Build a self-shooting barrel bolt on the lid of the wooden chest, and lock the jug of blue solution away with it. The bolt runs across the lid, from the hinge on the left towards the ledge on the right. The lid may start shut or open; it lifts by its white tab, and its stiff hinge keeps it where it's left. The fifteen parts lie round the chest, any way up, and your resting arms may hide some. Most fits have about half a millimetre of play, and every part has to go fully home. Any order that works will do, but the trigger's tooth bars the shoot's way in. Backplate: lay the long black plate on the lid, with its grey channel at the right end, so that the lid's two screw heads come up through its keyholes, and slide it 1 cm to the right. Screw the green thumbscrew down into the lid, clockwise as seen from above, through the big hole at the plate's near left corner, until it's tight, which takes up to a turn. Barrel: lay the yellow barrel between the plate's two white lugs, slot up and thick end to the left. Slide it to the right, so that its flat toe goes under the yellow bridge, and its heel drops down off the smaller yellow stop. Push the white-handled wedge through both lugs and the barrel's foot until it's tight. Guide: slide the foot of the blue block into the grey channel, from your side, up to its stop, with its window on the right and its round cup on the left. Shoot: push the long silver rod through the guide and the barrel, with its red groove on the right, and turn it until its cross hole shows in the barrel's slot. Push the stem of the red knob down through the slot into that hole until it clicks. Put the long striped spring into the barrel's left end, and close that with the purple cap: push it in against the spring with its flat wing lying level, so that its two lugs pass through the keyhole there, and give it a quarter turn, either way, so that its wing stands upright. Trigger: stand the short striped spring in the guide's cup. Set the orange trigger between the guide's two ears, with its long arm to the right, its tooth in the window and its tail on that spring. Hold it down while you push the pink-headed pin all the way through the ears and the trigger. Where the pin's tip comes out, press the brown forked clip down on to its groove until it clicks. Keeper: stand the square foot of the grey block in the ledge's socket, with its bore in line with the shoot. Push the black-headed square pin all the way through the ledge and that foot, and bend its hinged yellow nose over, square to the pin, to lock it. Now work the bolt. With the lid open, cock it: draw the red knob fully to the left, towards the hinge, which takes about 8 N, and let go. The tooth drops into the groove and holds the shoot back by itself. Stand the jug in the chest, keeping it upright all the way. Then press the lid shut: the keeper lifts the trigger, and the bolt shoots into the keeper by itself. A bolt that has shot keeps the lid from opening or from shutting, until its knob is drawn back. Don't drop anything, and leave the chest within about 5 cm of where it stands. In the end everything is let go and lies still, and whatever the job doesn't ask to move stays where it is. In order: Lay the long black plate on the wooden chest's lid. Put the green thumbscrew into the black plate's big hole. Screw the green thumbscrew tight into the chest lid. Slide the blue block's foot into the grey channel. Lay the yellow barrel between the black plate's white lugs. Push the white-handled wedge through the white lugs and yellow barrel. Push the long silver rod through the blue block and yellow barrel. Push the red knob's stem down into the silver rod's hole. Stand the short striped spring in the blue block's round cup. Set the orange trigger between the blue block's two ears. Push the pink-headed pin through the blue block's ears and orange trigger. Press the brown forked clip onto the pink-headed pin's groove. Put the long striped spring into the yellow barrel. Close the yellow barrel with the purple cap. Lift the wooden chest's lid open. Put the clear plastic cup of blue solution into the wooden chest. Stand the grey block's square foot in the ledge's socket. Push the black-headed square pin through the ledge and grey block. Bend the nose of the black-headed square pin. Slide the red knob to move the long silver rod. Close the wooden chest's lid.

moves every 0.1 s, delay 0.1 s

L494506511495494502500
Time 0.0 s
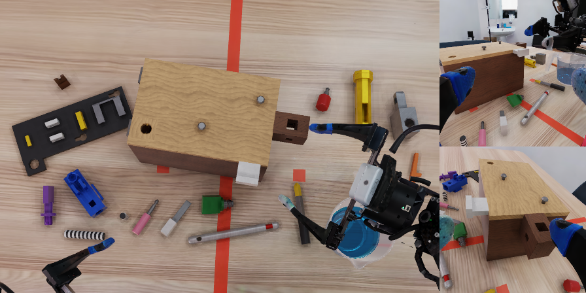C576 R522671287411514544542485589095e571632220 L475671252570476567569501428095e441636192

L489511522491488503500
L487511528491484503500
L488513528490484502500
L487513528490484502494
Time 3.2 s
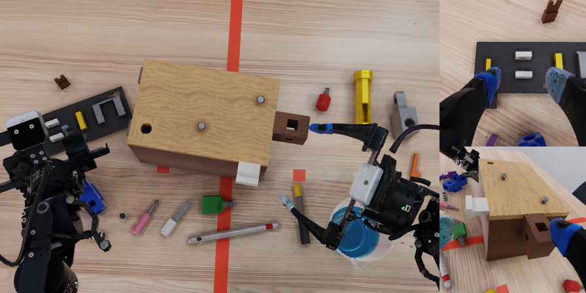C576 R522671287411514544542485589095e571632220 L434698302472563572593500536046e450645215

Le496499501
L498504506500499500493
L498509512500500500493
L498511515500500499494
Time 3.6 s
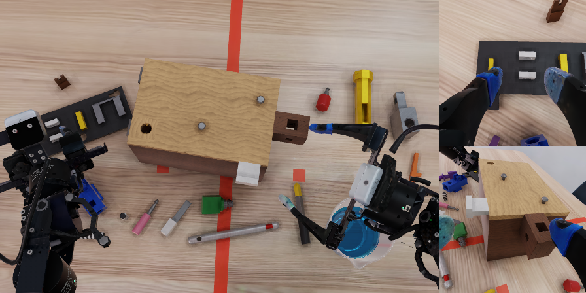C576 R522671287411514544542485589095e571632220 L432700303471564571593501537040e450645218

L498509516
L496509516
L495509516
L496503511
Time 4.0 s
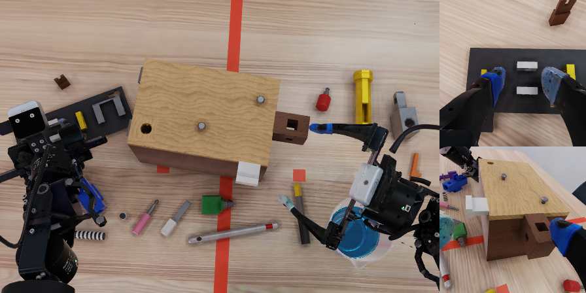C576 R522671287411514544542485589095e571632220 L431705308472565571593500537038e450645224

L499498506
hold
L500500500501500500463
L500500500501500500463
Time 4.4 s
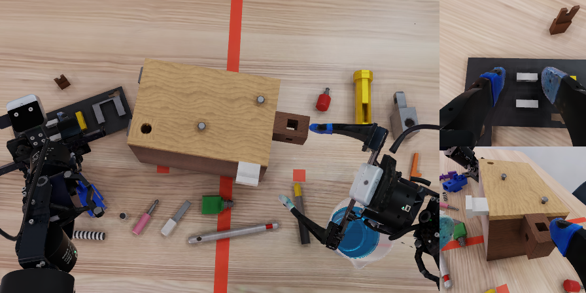C576 R522671287411514544542485589095e571632220 L430705310472564572593500537023e450645226

L501501500500500500477
L500501500500500500481
L500501500500500500481
L500500500500500500481
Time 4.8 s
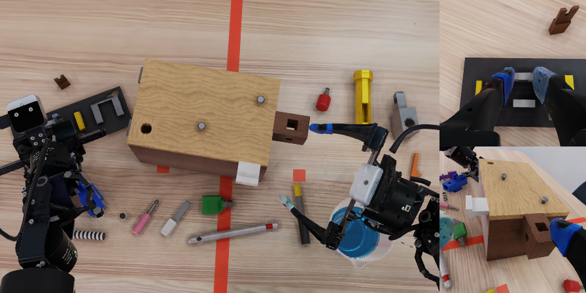C576 R522671287411514544542485589095e571632220 L430705310472563572593500537020e450645226

L501494499
L501486498499500500490
L500481499
L498480499
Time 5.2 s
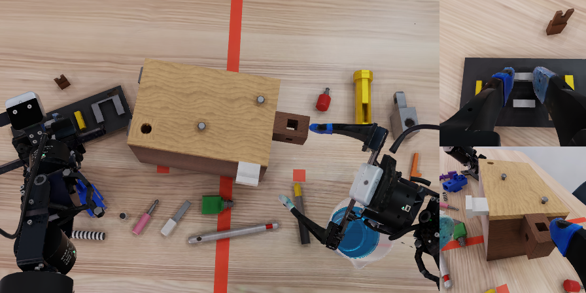C576 R522671287411514544542485589095e571632220 L431701310472565570593499537020e449645225

L498488499
L499495500
hold
L499498500
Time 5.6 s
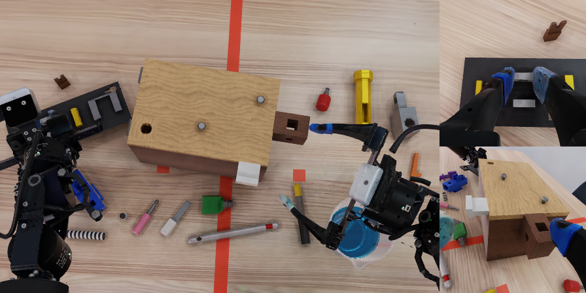C576 R522671287411514544542485589095e571632220 L431699310472565571593499537020e449645223

L499498500
L499498500
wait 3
L502479509501503499490
L504459517502506498490
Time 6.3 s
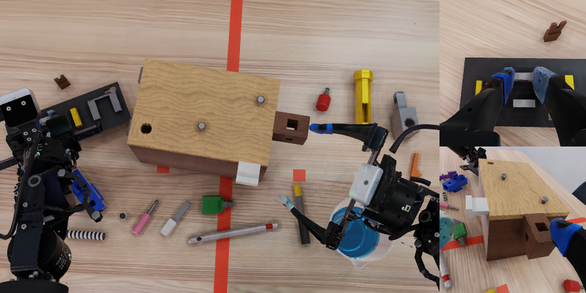C576 R522671287411514544542485589095e571632220 L431697309474567570593499536020e447645223

L502446520504507498490
L501445517503508497490
L513452512503510498490
L523457510503511499490
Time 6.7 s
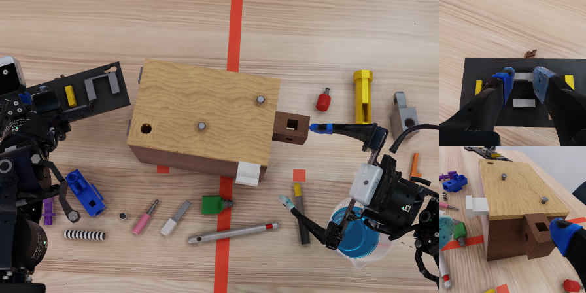C576 R522671287411514544542485589095e571632220 L433677315483565574597496525020e443644223

L534474505501511499490
L538486503502510499490
L536493501501508499490
L537496499500508500490
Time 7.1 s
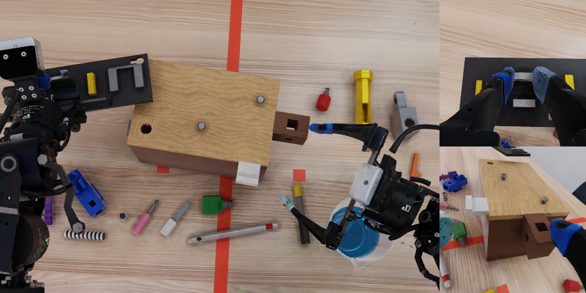C576 R522671287411514544542485589095e571632220 L447670316495565576599495511020e443644223

L538496499501508500490
L538495499501508499490
L538495498501508500490
L539495499501509500490
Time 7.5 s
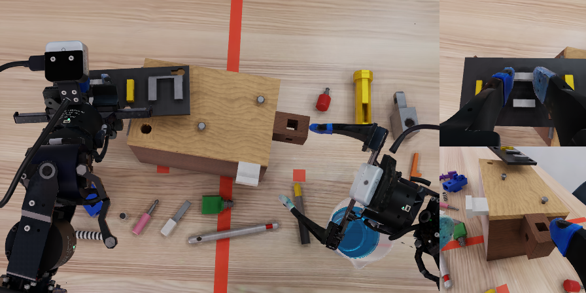C576 R522671287411514544542485589095e571632220 L461670314502564576600497500020e446644224

L538495499501509500490
L535495500501507500490
L531497500501506500490
L527498500500505500490
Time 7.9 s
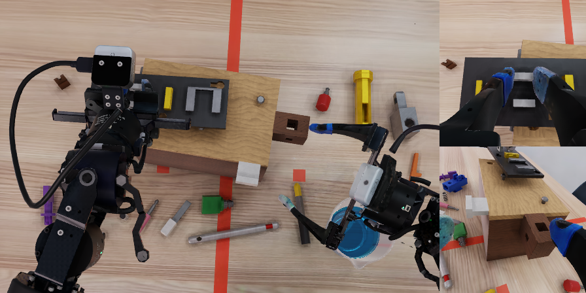C576 R522671287411514544542485589095e571632220 L474669313509564576599498490020e449645224

L521498500500504500490
L517498500501503500490
L514500501
L512501501500502499490e497499506
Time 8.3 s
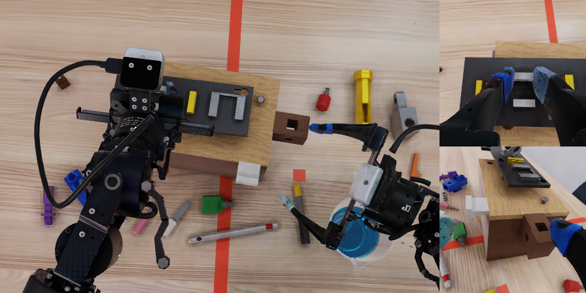C576 R522671287411514544542485589095e571632220 L480669312512564576599499486020e450645225

L511501501e495498507
L507500502501501501490
L507499503
L508500502501502500490
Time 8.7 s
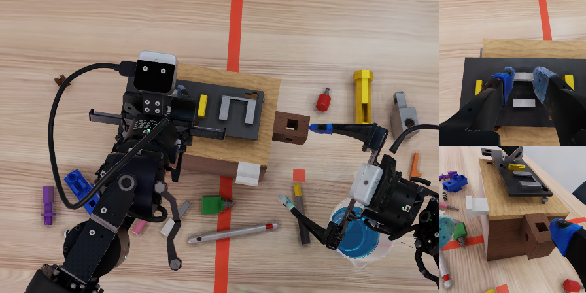C576 R522671287411514544542485589095e571632220 L483671311512565575599499485020e450645226

L508499502
L505499502
L504499502
L503498502
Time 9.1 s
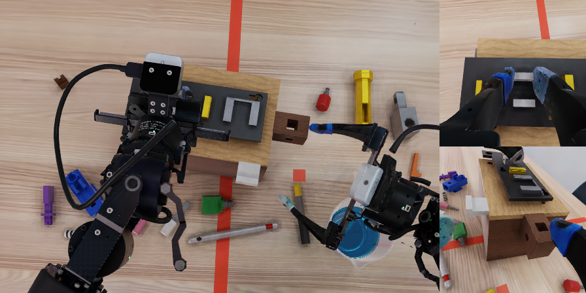C576 R522671287411514544542485589095e571632220 L484671311513564576599499484020e451645227

L503498502
L503498502
L503498502
L503498501
L502499500
hold
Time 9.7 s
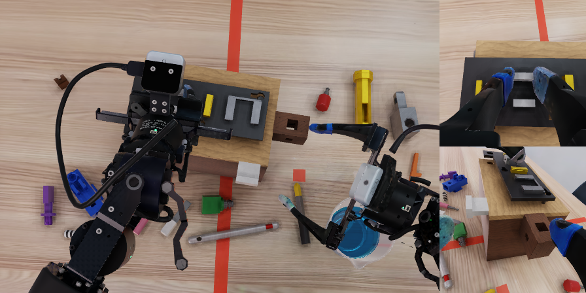C576 R522671287411514544542485589095e571632220 L485671312514564576599499483020e451645227

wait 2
L499500498
L498502496501500501490
L499503496
L500506496
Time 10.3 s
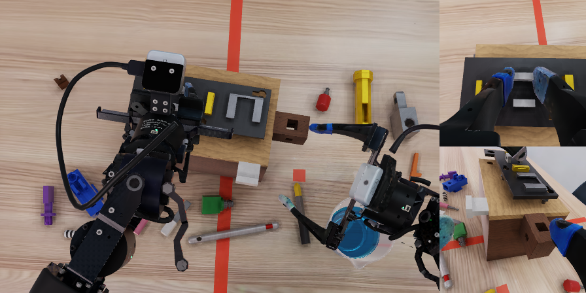C576 R522671287411514544542485589095e571632220 L486670312514562577598499483020e451645227

L499504498
L497504499
L497503500e493498503
L496503500e492498503
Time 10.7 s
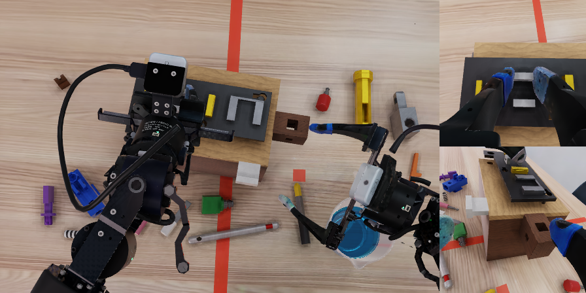C576 R522671287411514544542485589095e571632220 L486671311514563577599499483020e451645227

L497502501
L498501501
L500501500
L500502500
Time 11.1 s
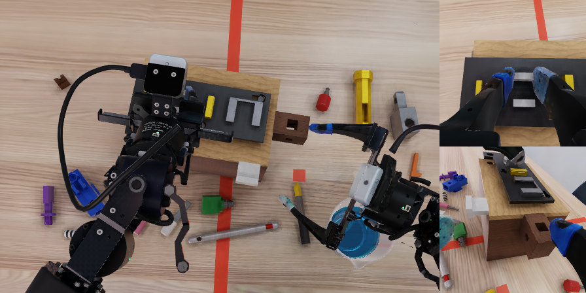C576 R522671287411514544542485589095e571632220 L486671312513563576598500483020e450645227

L499502500
L498502501
L498504500
L499505499
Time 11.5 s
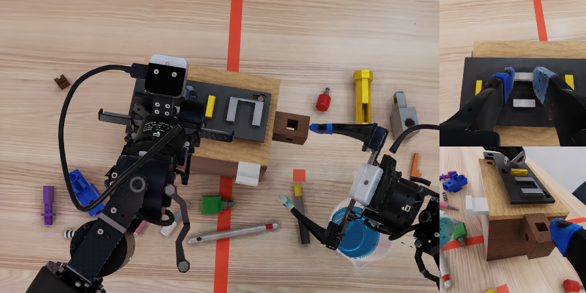C576 R522671287411514544542485589095e571632220 L486671312513563577598500483020e450645227

L499506498
L499507498
L500507499
L500500500
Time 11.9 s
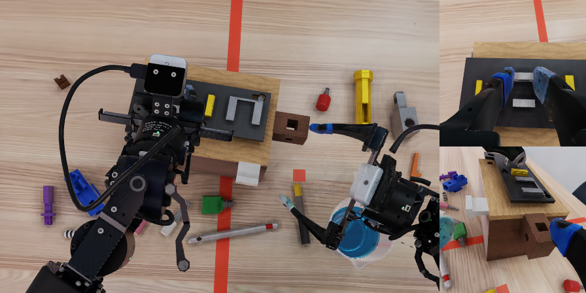C576 R522671287411514544542485589095e571632220 L486672312513562577599500483020e450645227

L500500500
hold
L500502499
L499499499500500500490
